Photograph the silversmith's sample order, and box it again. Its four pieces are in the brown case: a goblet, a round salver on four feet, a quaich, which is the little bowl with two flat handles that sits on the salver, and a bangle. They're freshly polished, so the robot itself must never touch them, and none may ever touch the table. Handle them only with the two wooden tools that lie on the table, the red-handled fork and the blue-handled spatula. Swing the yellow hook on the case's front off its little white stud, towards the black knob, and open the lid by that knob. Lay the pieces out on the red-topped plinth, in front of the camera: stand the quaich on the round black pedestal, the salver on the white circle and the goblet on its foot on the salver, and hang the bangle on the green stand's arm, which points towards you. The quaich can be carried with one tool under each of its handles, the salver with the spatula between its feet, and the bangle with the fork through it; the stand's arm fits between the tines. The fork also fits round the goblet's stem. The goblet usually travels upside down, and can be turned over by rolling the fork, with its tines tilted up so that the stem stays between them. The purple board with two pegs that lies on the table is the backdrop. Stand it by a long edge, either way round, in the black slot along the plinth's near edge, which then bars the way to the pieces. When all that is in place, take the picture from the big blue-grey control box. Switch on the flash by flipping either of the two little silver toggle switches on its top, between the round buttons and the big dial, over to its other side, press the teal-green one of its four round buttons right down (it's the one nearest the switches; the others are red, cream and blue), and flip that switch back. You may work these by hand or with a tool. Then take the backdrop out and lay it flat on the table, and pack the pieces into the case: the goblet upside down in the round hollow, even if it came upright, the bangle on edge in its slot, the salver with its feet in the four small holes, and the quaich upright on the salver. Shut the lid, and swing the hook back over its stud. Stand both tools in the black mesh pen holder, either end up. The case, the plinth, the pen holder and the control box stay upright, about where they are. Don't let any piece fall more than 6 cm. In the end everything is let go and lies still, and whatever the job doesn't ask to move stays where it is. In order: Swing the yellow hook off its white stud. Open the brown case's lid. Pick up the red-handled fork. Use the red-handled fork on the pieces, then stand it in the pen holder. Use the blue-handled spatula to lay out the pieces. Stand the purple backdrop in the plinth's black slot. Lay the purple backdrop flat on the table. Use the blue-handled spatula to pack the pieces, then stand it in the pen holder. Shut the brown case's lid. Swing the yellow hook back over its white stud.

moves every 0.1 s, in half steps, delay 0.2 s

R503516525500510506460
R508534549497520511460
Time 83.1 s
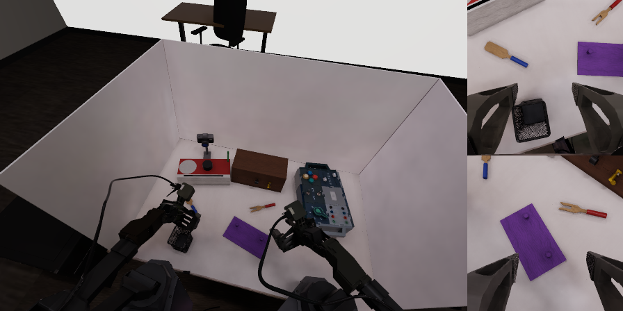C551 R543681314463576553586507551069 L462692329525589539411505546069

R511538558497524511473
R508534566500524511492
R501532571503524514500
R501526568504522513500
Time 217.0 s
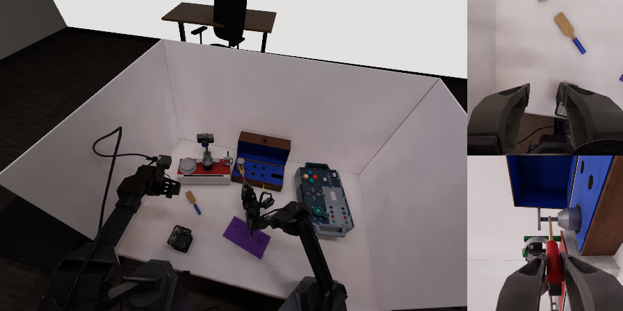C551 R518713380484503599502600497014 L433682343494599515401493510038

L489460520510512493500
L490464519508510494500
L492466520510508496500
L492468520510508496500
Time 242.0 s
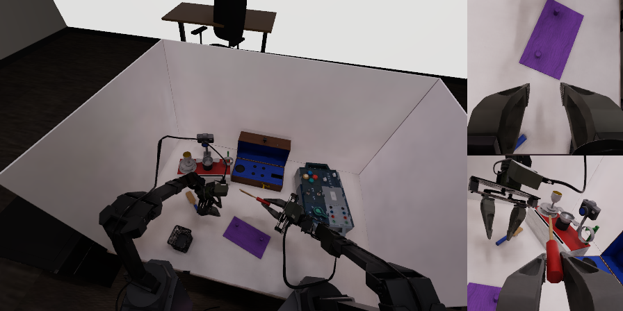C551 R530676334420522555548469582013 L491712337546586479514516598038

R560516478470510502490 L551522491507524487500
R565518471465512499490 L556526493510526484500
R558516478470512499490 L549522495507522487500
R542520485477510498490 L548528494507520487500
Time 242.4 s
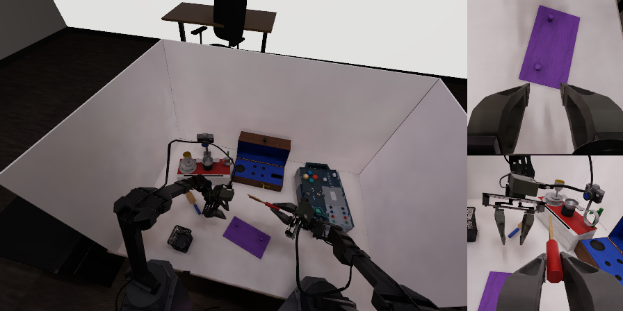C551 R541674328422531555553485584013 L499719336549583475531510594038

R531524491479508499490 L544534498507518487500
R525524494480508500490 L542534497508516489500
R523522500483508500490 L534524497507512490500
R520520500484506502490 L524518495503508491500
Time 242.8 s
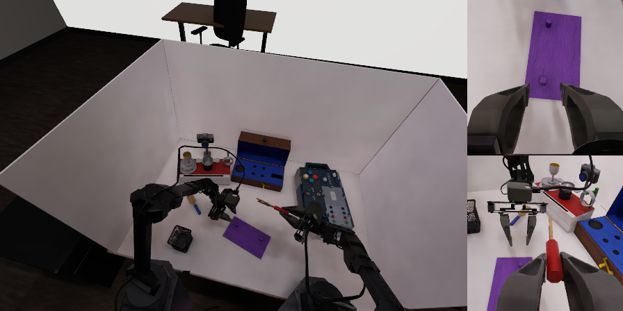C551 R547675325426538556557491582013 L507726335551581472543504590038

R521520501484506502490 L514516494501506493500
R521518504487506502490 L510514493500504494500
R517516505489506503490 L510510493
R516516507489506503490 L510506493
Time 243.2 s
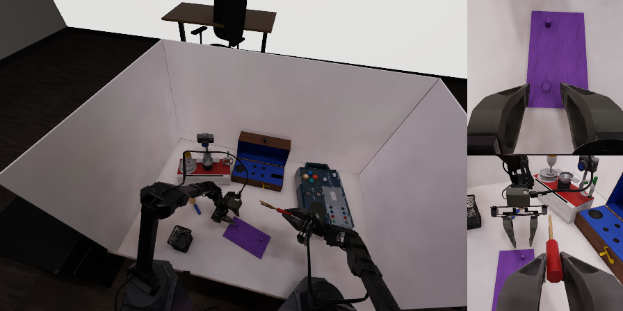C551 R549675324428541555559494581013 L509731334552580471546501589038

R516514507489506503490 L508506491500504494500
R516514507489506503490 L507506493500504494500
R516512510492506503490 L506506491
R513512510492504503490 L506500494
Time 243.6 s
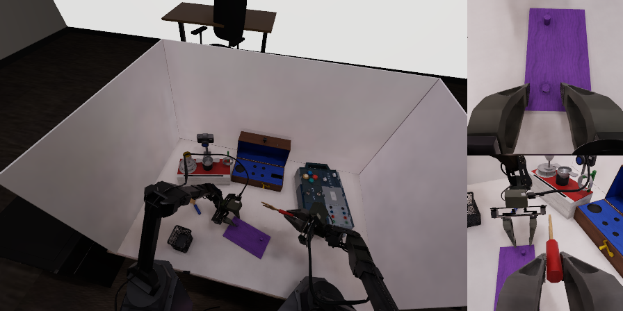C551 R551676323429543556560496580013 L509734333553580471547501588038

R510512510493504504490 L506496497
R509512511493504504490 L506492494
R510510513493504504490 L506490494
R509512511493502504490 L504490496
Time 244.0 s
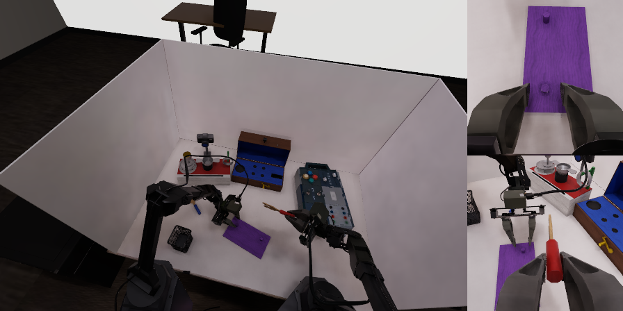C551 R551676323430544556561496579014 L510735333553579470547501588038

R506508511496502504490 L506490494
R504504507 L504490496
R501502504 L501492496
L500492497
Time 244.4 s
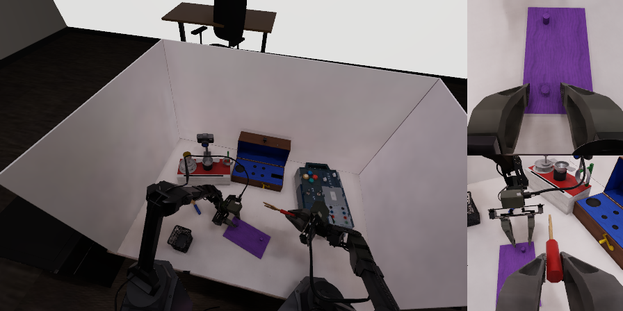C551 R552677324430544555562500578014 L510735333554579470548501588038

L500494500
L501494501
hold
hold
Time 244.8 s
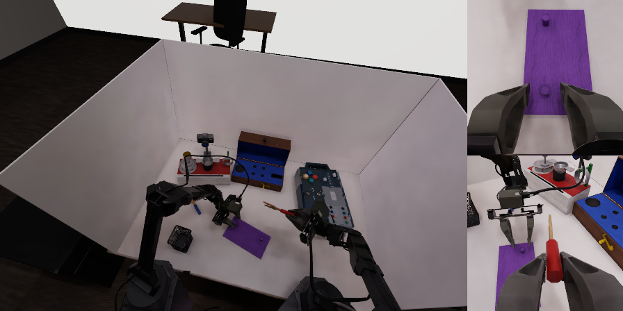C551 R552677324430544556562500578014 L510734333554579470548500588038

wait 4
L499510501
L499520501
L499520501
L497528500
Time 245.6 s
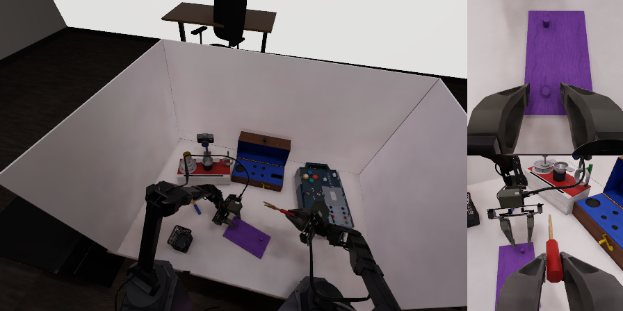C551 R552677324430544556562500578014 L511734333555579471548499588038

L497530500
L497532500499500501500
L499524501
L499524501
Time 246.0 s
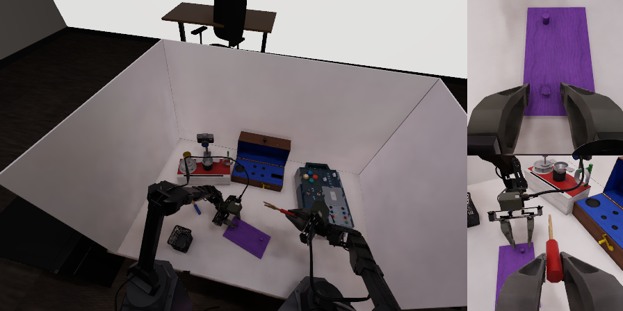C551 R552677324430544556562500578014 L510737333554579470549500587038

L499524504
L499528501
L500524503
L500518503
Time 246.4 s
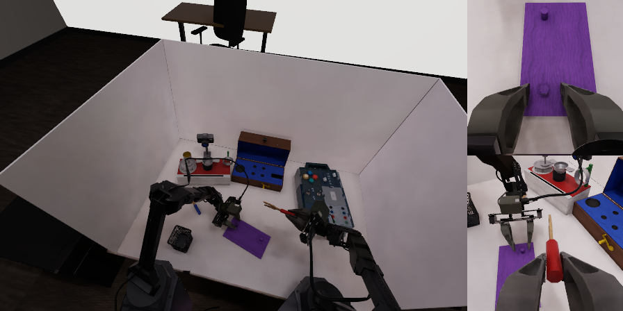C551 R552677324430544556562500578014 L510739332554579470549500587038

L500514503
L501512504
L500512503
L499508504
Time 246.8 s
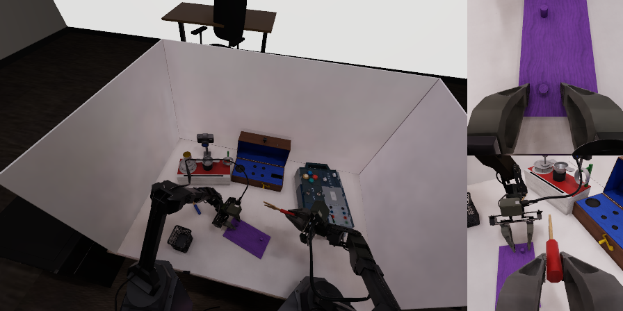C551 R552677324430544556562500578014 L510740332554579470548500587038

L499504504
hold
hold
hold
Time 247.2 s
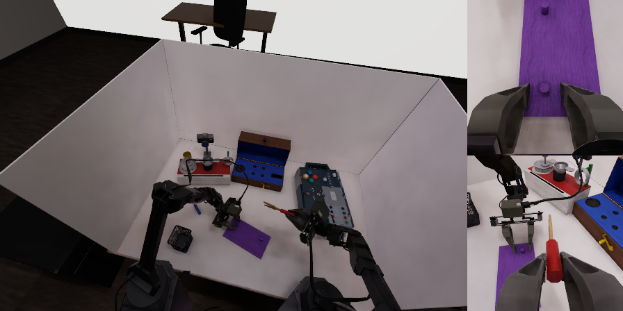C551 R552677324430544556562500578014 L510741332554579470548500587038

hold
L500500500500500500462
L500500500500500500462
L500500500500500500477
L500500500500500500490
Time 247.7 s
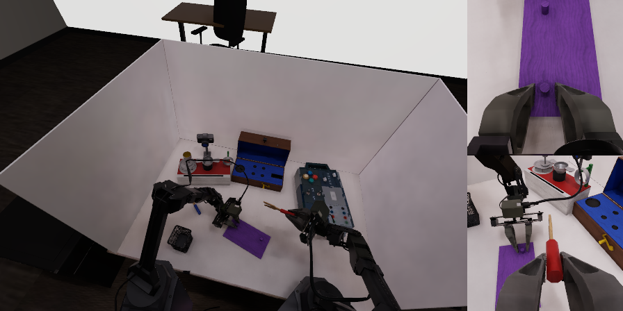C551 R552677324430544556562500578014 L510741333554579470548500587011

L500500500500500500490
L500500500500500500490
L497470497
L494440494503500503490
L496416496
L486420506517498508490
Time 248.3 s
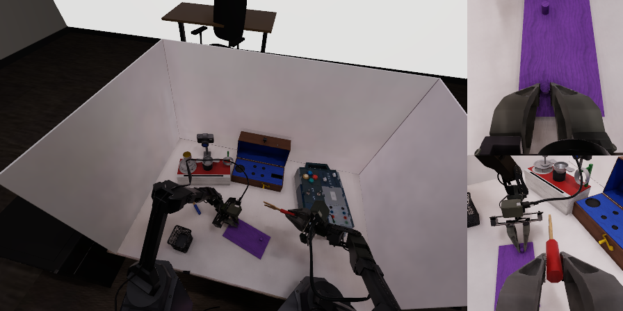C551 R552677324430544556562500578014 L510739333553579470549500587012

L478434514530498515490
L471452516536500518490
L471462516537502516490
L471470516537500516490
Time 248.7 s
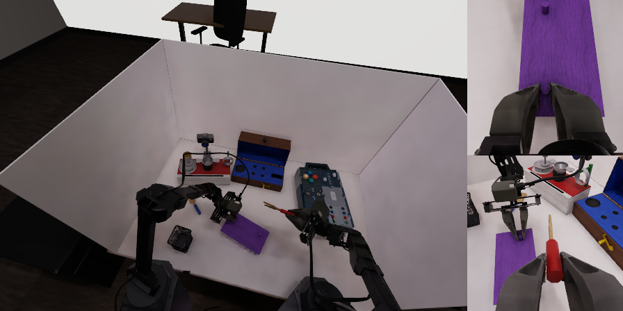C551 R552677324430544556562500578014 L507729335548585480548493587012

L469474517538498515490
L468476519538500512490
L468476519538500512490
R499504499497500500490 L465478522538498512490
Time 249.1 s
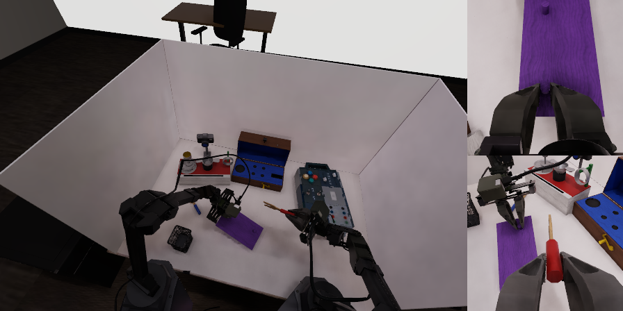C551 R552677324430544556562500579014 L501724340539592503551476583012

R500508500 L461478523540498511490
R475504515487490493490 L461478523540500508490
R451500530479478488490 L459478525540500508490
R454496525486480489490 L471486516526498505490
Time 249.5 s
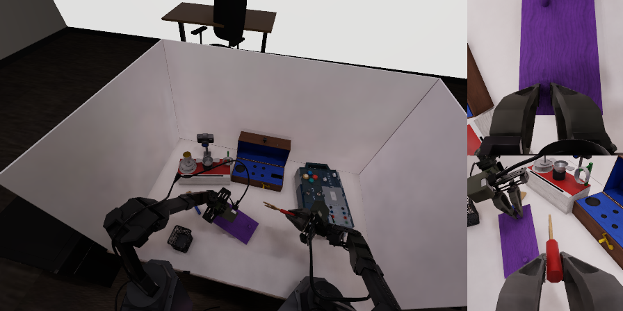C551 R552678325430547554562502579013 L495721344533591524553461575012

R451494528488484486490 L475488515523500502490
R445490536487486485490 L471490516525500502490
R434488539487484482490 L468486519527498504490
R433486541490488482490 L464484523527498501490
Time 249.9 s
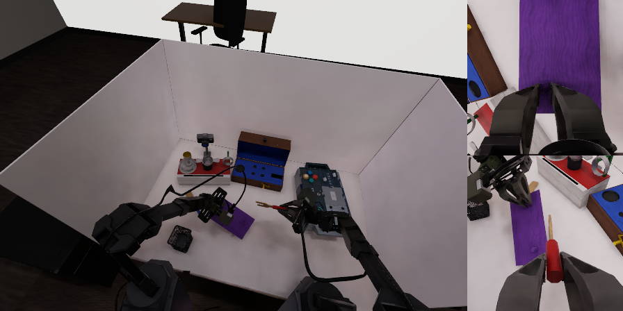C551 R544677330428556542554506584013 L491719348531587537554452569012

R433484543493494482490 L461484523527498501490
R431482545495496482490 L457484525528496500490
R454486530500496489490 L469488517518496498490
R455486532503500491490 L469488515518498498490
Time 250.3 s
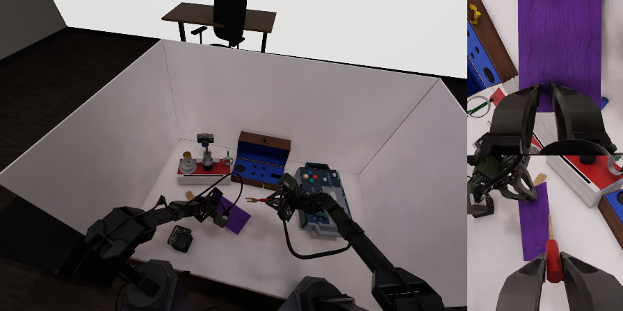C551 R530676338433567531549509587013 L485716352530579553554440559012

R448484539501508490490 L465486519521498495490
R433482543503508489490 L461482523527498495490
R426478545506508491490 L458486523525500494490
R429478548507512493490 L458488523524498493490
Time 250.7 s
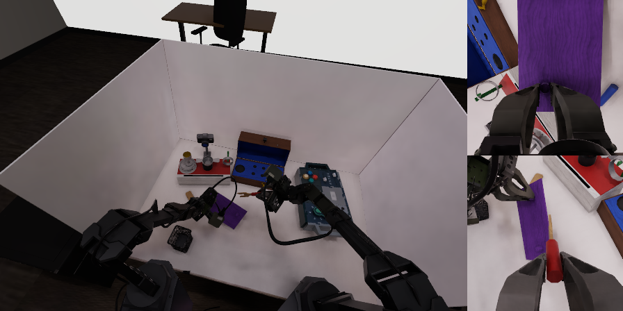C551 R523675343437571532552508585013 L481714355531573561553434553012

R430476549508514494490 L456490522522498491490
R434462551513516498490 L456490522521498487490
R440450553517516503490 L458490520520498486490
R444442555520518505490 L458490520518498484490
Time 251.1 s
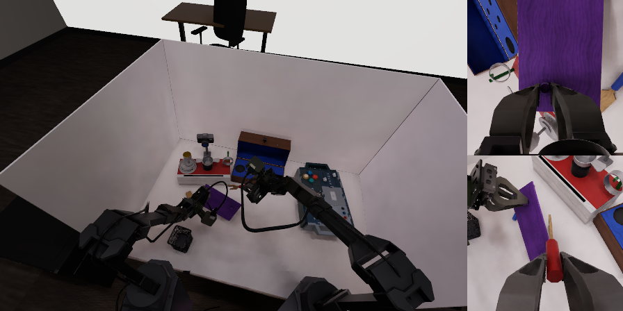C551 R509673352444574538560505580013 L474710361534560573550423540012

R462452539517512505490 L472494512511498489490
R478466520513504504490 L465492516512498481490
R492474509509502503490 L458486523518500473490
R496478504506502503490 L443476536524500467490
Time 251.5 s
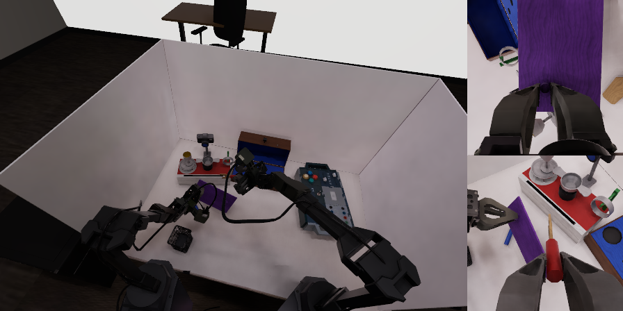C551 R502668359446570546566501575013 L468707365539548578543415531012

R494478503506500503490 L444470540523502464490
R496478504506500503490 L451470536522506463490
R497480503506500503490 L455470535522508463490
R494482500 L457474533519512463490
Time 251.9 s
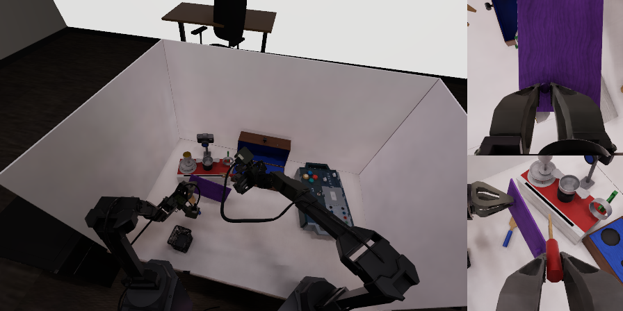C551 R502668359446570547566501575013 L460703372546531583528406519012

R497484500 L458476535519514463490
R500486500 L468486542515514470490
R501488501 L479496544508512477490
R500492500 L489500540504510484490
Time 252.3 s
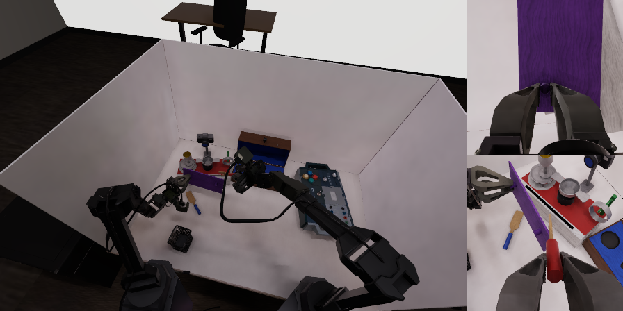C551 R501666359446569548566500575013 L452698380556508582508400505012

R501496499 L493500533504508487490
L495498528503504489490
L495496523503502491490
R500506500 L496494518501502493490
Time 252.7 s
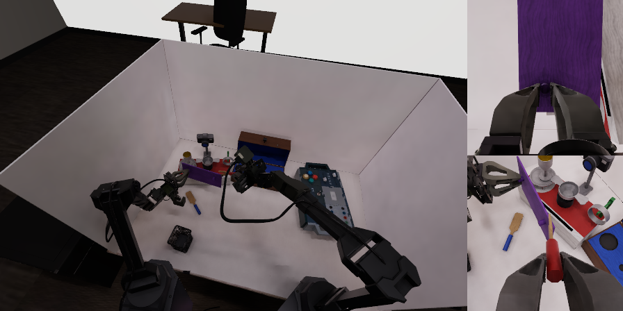C551 R502665359445568549566500575013 L451698386561502579502400502012

R500504500 L499492516501502493490
L500494517500500494490
L502496516500500494490
R500504500 L502494513501500493490
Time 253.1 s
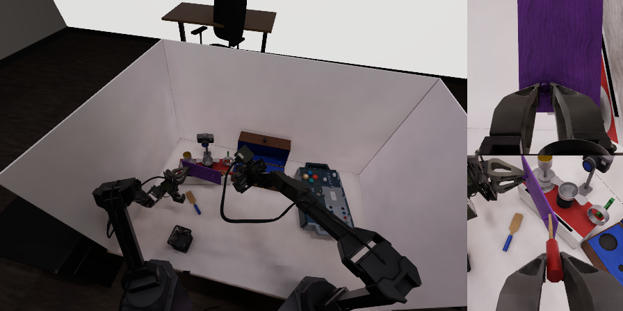C551 R502665359445568549566500575013 L451698389561501579501400500012

L504498507500502494490
R499504499 L503498503498502493490
L504496501498502493490
R501504499 L504496499
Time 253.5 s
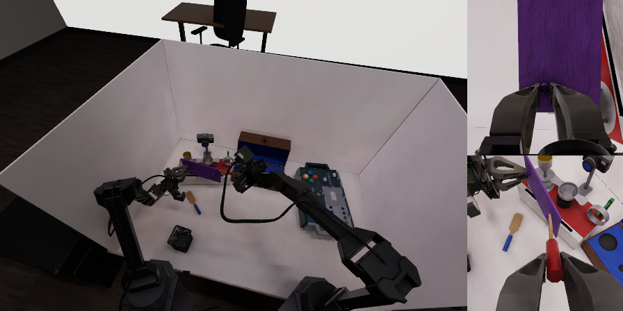C551 R502665359445568549566500575013 L450698392561500579500400499012

R500504500 L501496499
L504494499
L504496499
hold
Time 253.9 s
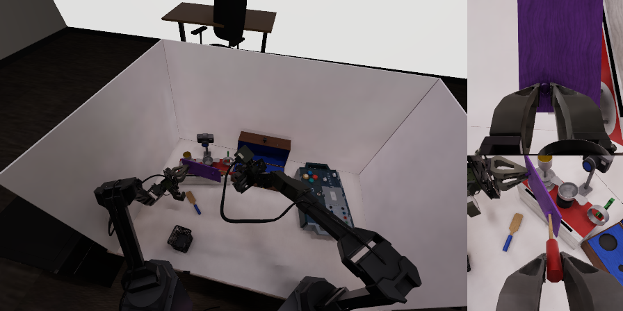C551 R502665359445568549566500575013 L450698392561499579499400500012

hold
hold
hold
hold
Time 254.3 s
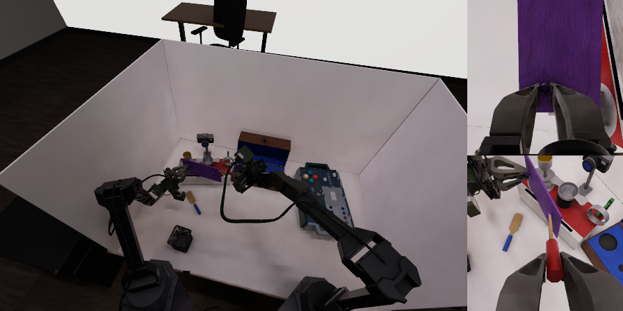C551 R502665359445568549566500575013 L451697392561499579498400500012

L504496496501492501490
L508496494501486501490
L510496490501482501490
L506492491501478501490
L500492494501476501490
L501490496501478501490
